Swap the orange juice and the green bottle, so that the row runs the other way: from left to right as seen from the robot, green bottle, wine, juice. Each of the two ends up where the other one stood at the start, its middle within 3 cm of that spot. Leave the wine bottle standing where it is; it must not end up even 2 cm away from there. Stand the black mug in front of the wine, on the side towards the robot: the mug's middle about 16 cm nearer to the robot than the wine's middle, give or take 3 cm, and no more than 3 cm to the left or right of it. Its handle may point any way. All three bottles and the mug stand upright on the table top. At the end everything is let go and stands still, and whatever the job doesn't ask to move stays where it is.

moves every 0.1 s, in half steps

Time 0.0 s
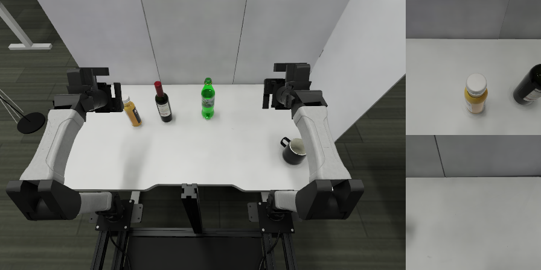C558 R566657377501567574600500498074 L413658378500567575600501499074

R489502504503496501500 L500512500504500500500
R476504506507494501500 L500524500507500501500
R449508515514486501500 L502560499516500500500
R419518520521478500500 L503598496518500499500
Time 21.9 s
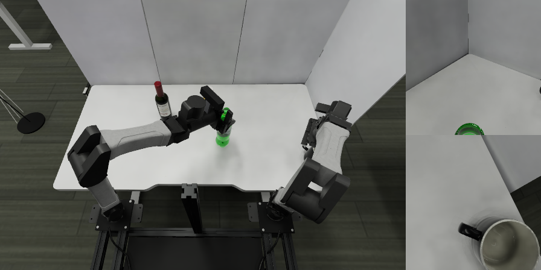C558 R606687348527588539590492457048 L523666372578525557559499419074

R529424486505512497500 L515466519509500491500
R544440480507518496500 L515474519507500492500
R558474472507526496500 L511492515504500495500
R565492473507528496500 L509504511
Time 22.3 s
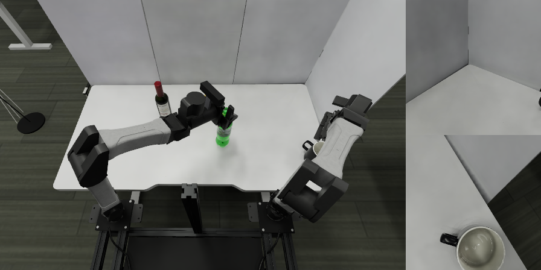C558 R614678345534585540584491446048 L525660373579520558559499419074

R572504481510528492500 L506510510
R582508491514530488500 L506510510
R577528503516524484500 L506512510
R568552508515522485500 L506512510
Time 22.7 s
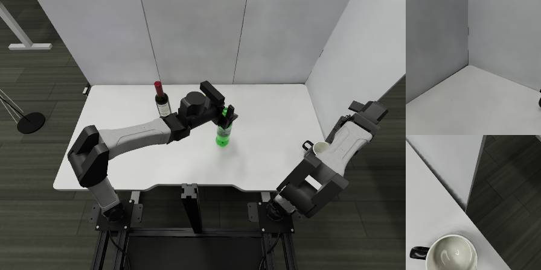C558 R624680342542582538575491435048 L525660373579519558559499419074

R545582507510516490500 L506512510
R533594509509510491500 L505514509
R527578512509508491500 L503510505
R526560513509506488500 L501506502
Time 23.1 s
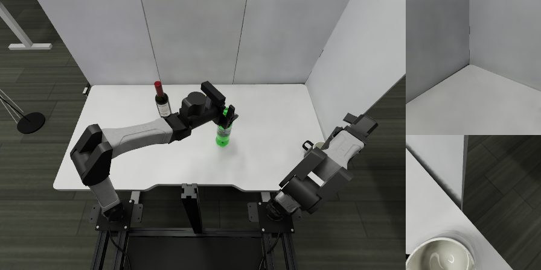C558 R626695341542583536574492433048 L526662375579520558559499419074

R528540517511506487500
R523532512509506488500
R519526510509506491500
R517524506507506492500
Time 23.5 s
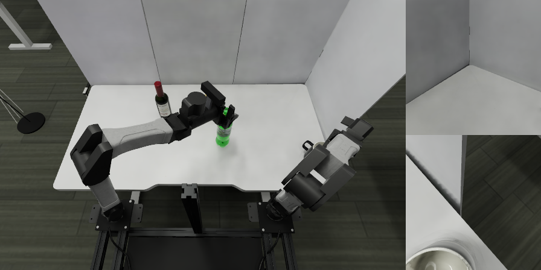C558 R628699342545581538573492432048 L526661375579519558559499419074

R514518504505506493500
R510514501503506494500
R509510500503506496500
R506510499503506496500
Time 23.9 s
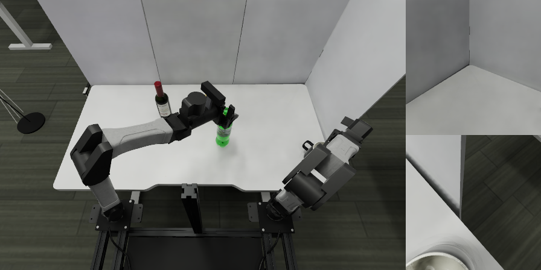C558 R629700343545580539573491432048 L526661375579519558559499419074

R505510497503506496500
R505510497503506496500
R505508497
R503504498
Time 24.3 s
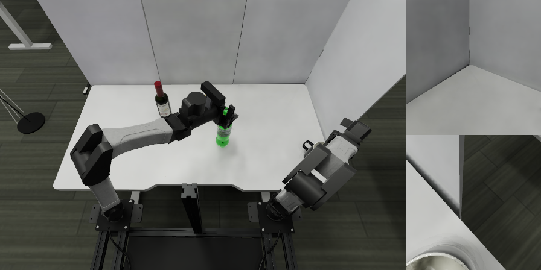C558 R628701343546580539572492431048 L526661375579519558559499419074

R506500499
R503500498
hold
hold
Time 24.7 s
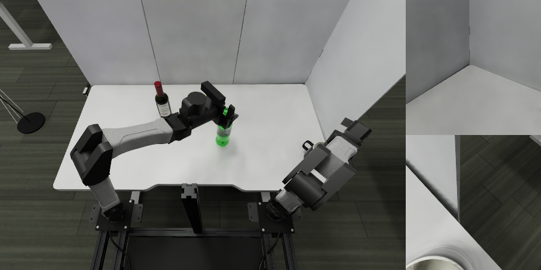C558 R629701343548579539571492430048 L526661375579519558559499419074

hold
hold
hold
R497500499498498501460 L499508498499502503460
R499500498498498501460 L497516495498502505460
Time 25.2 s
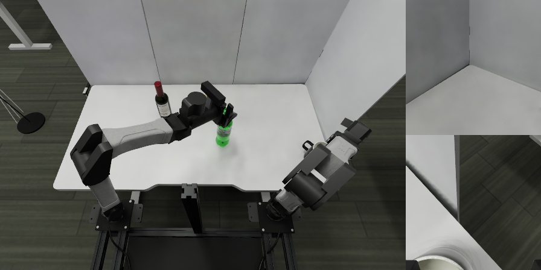C558 R629701343548579539571491430033 L526661375579519558559499419060

R497500499498498501467 L497516495498502505460
R499500498498500501489 L497516495497502504462
R497502499500500500495 L497516495496502505475
R497500499501498502495 L497516495496502505476
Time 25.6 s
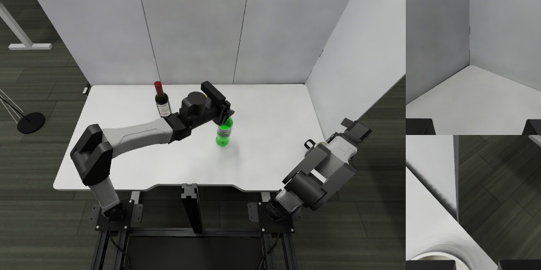C558 R630701343548579539571491430006 L526661375579519558559500419025

R497500499501498502495 L497516495496502505476
R497500499 L497516495496502505476
L497516495
L499516494
R497490499 L497506495
R497482499 L497496495
R497462499 L497476495
R497444499 L499458494
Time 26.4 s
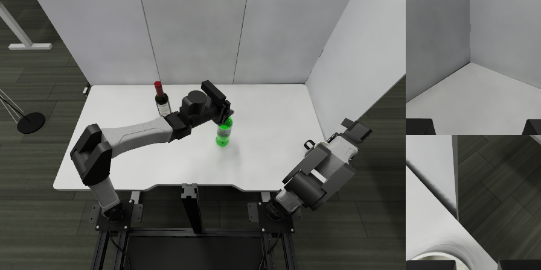C558 R629701342546580537571491430006 L525662375579523558559500419025

R499432503 L501446493
R508422510503500494495 L502436495
R513426516508500489495 L503434498505500493490
R517436518511500487495 L506434499509500488490
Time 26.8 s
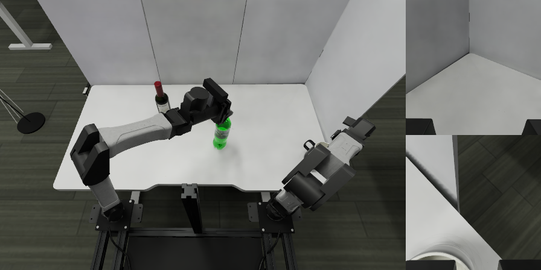C558 R627698341543583534571492430006 L524662374577530556559499419025

R515446519511498487495 L507434501510500485490
R515450519511498487495 L507434501512500484490
R518450520510498485495 L507434501512500484490
R518448520510500485495 L508434502512500484490
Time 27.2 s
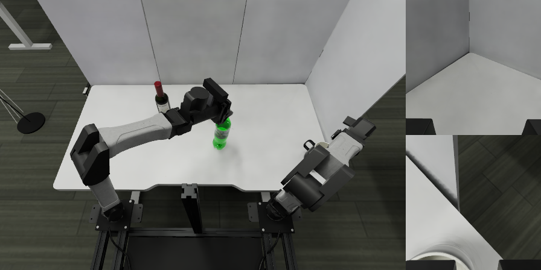C558 R627697340543583535571492430006 L524662374577530556559499419025

R518452520511500487495 L506434503510500485490
R516464516508500489495 L506434503510500485490
R508484510504500495495 L506436503513500486490
R502500503 L506442503511500487490
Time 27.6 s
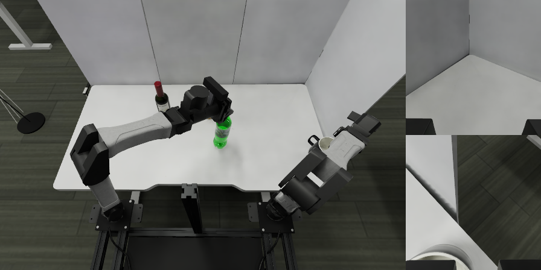C558 R629691342547579538571491430006 L525660374577529556559499419025

R502504503 L502452503509500488490
R502504503 L502456503509500488490
R502502503 L501462502509500491490
R501504502 L503470501507500492490
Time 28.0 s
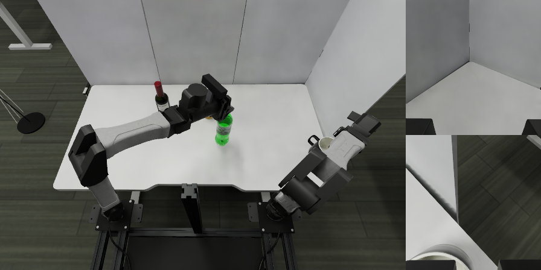C558 R629691342547579538571491430006 L525655375578524557559499419025

R501502502 L503484501
R501502502
R501502502 L501506502
L498510501
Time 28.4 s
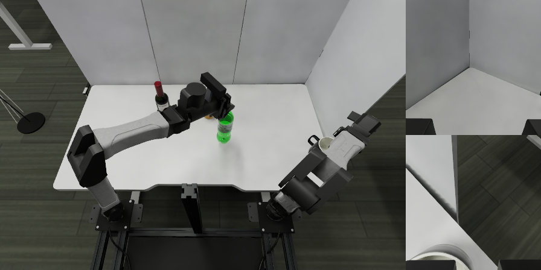C558 R629691342547580538571491430006 L525653375579521557559500419025

L498510501
L500510500
L500508500
L500510500
L498508501
L498508501
L500508500
L500508500
L500508500
L500508500
L500508500
R489500504502496499495 L485508502499496503490
R477500508502492499495 L471508505499494503490
R446500514502484499495 L437508506498488501490
R419502515500478500495 L404510508497480502490
R383502515500470500495 L368506514498472501490
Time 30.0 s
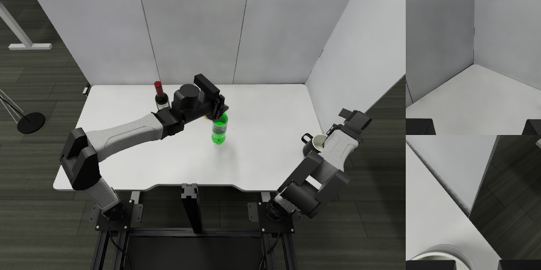C558 R622691347545578543577490437006 L517654375577522560562500422025

R363506513498466501495 L354500522498468501490
R348512507496462505495 L349502520498464501490
R343520498492464507495 L350510519497464502490
R344526491489466509495 L352522518495464503490
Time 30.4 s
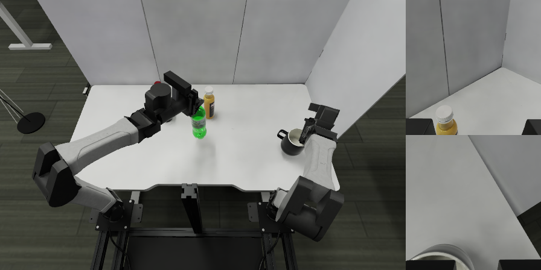C558 R599688355533575557591491459006 L494649379566518573574500433025

R349528488488468507495 L354534517491466505490
R355526487487468505495 L354540522488464507490
R361526486486470503495 L356544525486464508490
R367524487487472501495 L360544528486466508490
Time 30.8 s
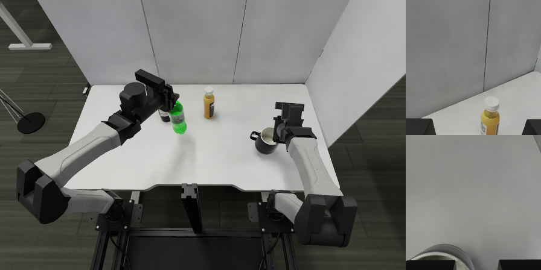C558 R572689359516576563598492484006 L471648385550517585586500449025

R371522490488474500495 L363546529487466505490
R376520496487474498495 L368548530485468506490
R379512506490474499495 L373548532485468506490
R378498515496472497495 L382546534484470504490
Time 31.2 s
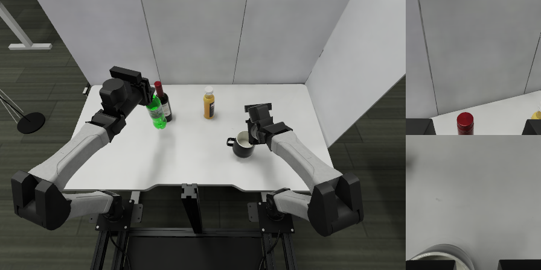C558 R549692359503580560599492507006 L447648392530518594595500470025

R375492522499470498495 L385542537486472503490
R372492526502468499495 L389540544487474501490
R371492531503468501495 L390540550487472501490
R368490535505466502495 L400542556487476501490
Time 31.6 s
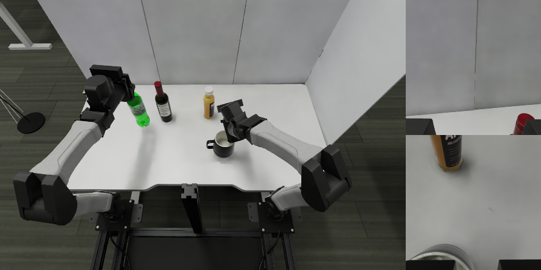C558 R526693362491581558596491528006 L426651399511521597599500489025

R365488537505464502495 L412536556491478500490
R362486536506462503495 L439540546496486500490
R359486535504458503495 L460546536497490499490
R359488531504456503495 L483550528
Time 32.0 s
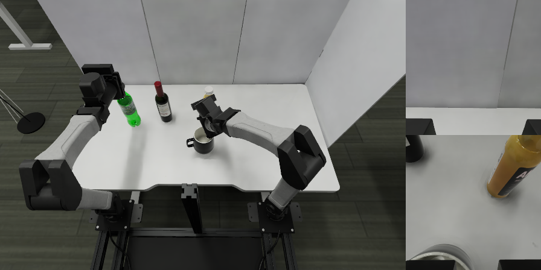C558 R504692369480580556589491544006 L415655404501523597600500499025

R358490529503452501495 L495556519
R358494524501450502495 L497562511
R357494523500448500495 L497570506493500499490
R362496520499450498495 L497566504491500500490
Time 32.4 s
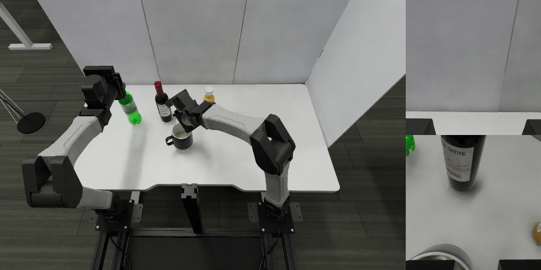C558 R479691375466578553577491563006 L415657405501520598600500499025

R368498514498448497495 L497556504491500500490
R394508502496454493495 L497548504491500500490
R415520495492458490495 L498544505491500500490
R451542486490466487495 L498546505490500499490
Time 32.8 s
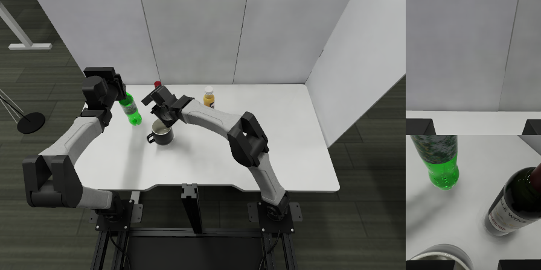C558 R458691380454575547564491576006 L415658406501520598600500499025

R475558484489474485495 L497548504490500499490
R500562479489482485495 L497544502490500499490
R505556481491486489495 L497534499493500499490
R506538483493488492495 L501522497493502499490
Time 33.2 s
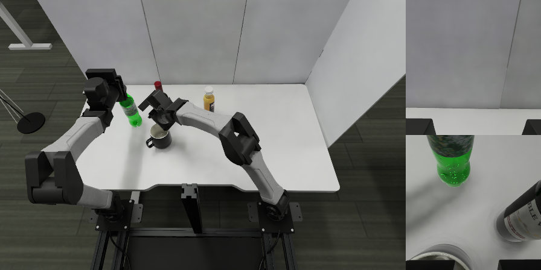C558 R455698380454578542559491580006 L414661406500521598600500500025

R507532484495490496495 L503522496493502499490
R507530484495492496495 L503520496493502499490
R507528484495492496495 L503520496493502499490
R507520487497492495495 L503520496493502499490
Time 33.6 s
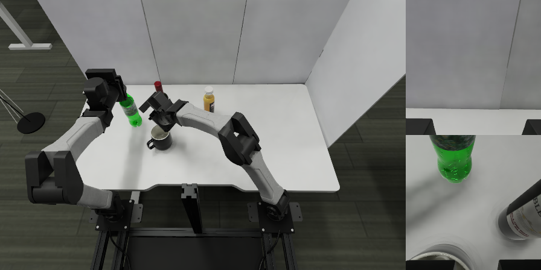C558 R456700380455579542558491581006 L414661407501521598600500499025

R505516488498492497495 L502520495493500499490
R505516488498492497495 L502520495493500499490
R505516488496492497495 L502520495493500499490
R505512488496494497495 L502520495493500499490
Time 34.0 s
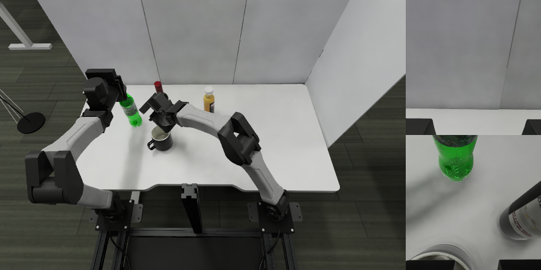C558 R456701379454579541557490582006 L414661407501521598600500499025

R503506489496494497495 L502518495493500499490
R504508491 L502518495493500499490
R504508491 L502518495493500499490
R505506493 L502518495493500499490
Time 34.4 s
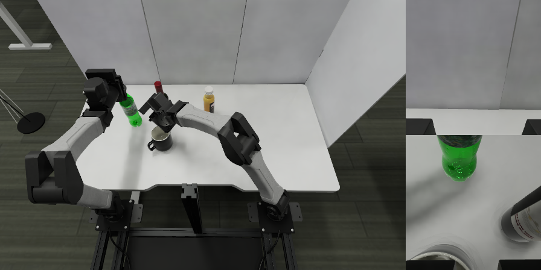C558 R456701379454579540555490583006 L414661407501521598600500499025

R505506493 L502518495494500501490
R505506493 L500518496494500501490
R505506493 L500518496494500501490
R505506493 L500518496494500501490
R505506493 L500516496494500501490
R505506493 L500516496494500501490
R505506493 L498516497494500501490
R506506494 L500516496494500501490
R506506494 L500516496494500501490
R506506494 L500516496493500499490
R506506494 L498516497493500499490
R506506494 L500516496
R506506494 L500514496
R506506494 L500514496
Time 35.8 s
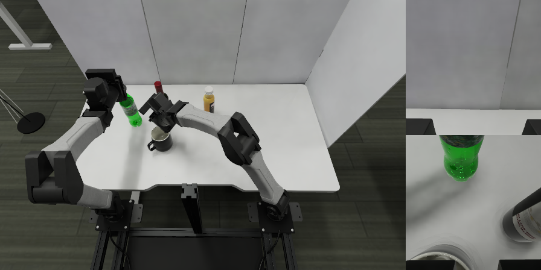C558 R455701379453579540555491583006 L414661407501521598600500499025

R507506496 L500514496
R507506496 L503514496
R505506497499502498540 L503514496495500498540
R505506497499502498540 L503514496495500498540
R504502500501502497536 L500514496496500500540
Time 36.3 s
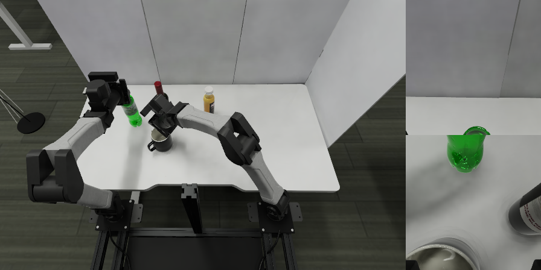C558 R457704376454581536555494584041 L414670404501531595600500499058

R496486514507502501514 L499474507509500500526
R495482516508502502500 L499428519525500500506
R493482516508502502500 L501418522530500500500
R493482516508502502500 L501420522528500501500
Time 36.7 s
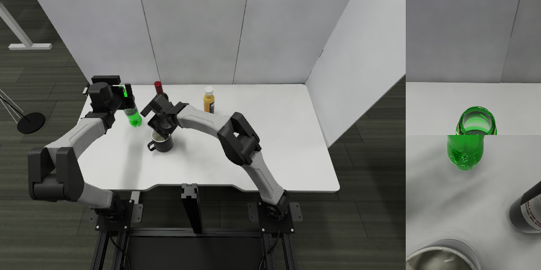C558 R457704376454582536555494583048 L414673403501535594600500499075

R493482516508502502500 L501422522528500501500
R493484513508500502500 L500426521525500500500
R501476506505500502500 L499442514521500500500
R509468500 L500466509513500499500
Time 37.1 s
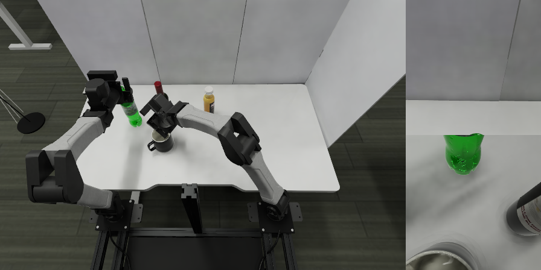C558 R456702377454581537555493583048 L414664406501525597600500499075

R529434486 L500490491
R547402474 L500506475
R579374453 L499510441
R606372436 L500522413491500500500
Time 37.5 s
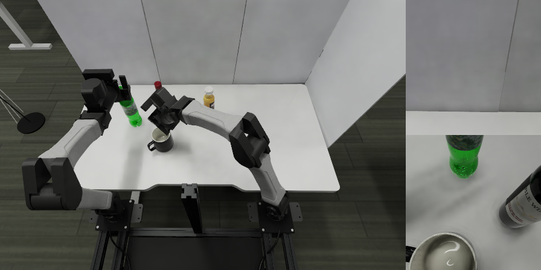C558 R462688373452579539555493583048 L414657402501517598600500499075

R619400429 L491534402482496501500
R616432433499500494500 L481544405472494499500
R594468447495498491500 L461550426458488498500
R578492459493500488500 L444558440446482498500
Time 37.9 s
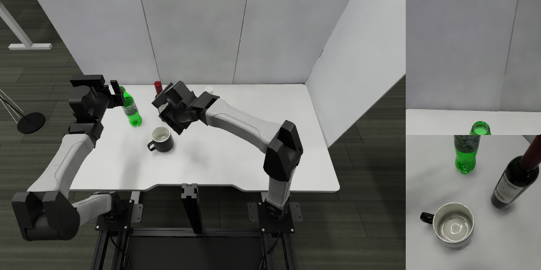C558 R476671362450576541555492583048 L411651390498518598600500502075

R554512477493500488500 L438552454441480496500
R539522487494500490500 L440536462442482495500
R529524495495500491500 L451544470447484495500
R527520499496500493500 L461562471448488493500
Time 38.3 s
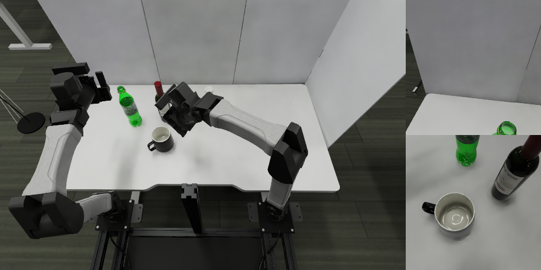C558 R479671360452578540555492583048 L402644388488530595599500512075

R523514501497500495500 L481580474453494494500
R523514501497500495500 L492578477460496495500
R519510501 L499570482468498495500
R511504499 L499558487475498496500
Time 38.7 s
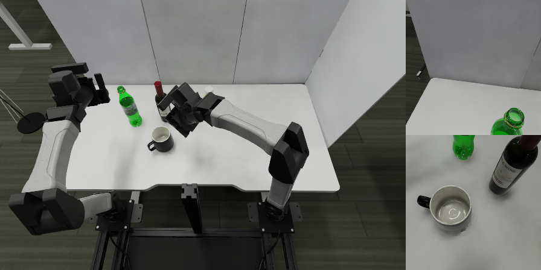C558 R482673361454580539555491583048 L400648385487539591599500514075

L500550491478498498500
L498546492480498497500
L496540493483498498500
L497526495488498500500
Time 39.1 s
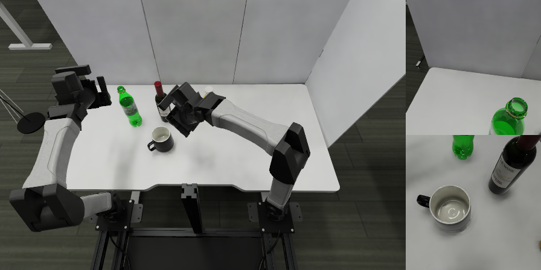C558 R482672361454579539555491583048 L400653385488546588599500514075

L498510497
hold
hold
L498496501
